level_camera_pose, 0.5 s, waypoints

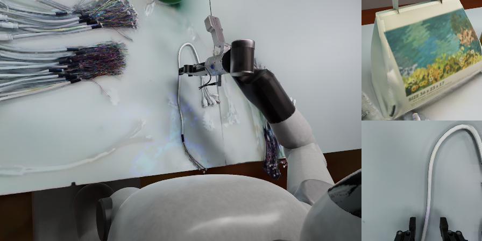R 402 646 300, -4 98 19, 100 2 8, 34. L -167 543 402, 14 58 80, 98 2 -19, 69. Camera 701, 50 85 17, 86 -51 0
R601661325496598519600502508034 L458636351514558580598502481069

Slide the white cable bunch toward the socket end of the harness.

R601665320500600507600500501028
